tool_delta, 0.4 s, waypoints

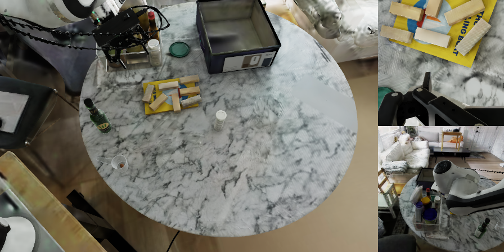R -175 645 582, 37 91 -18, -85 25 -46, 88. Camera 774, 1 89 46, 100 -1 0

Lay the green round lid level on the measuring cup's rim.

R493416538487426521501
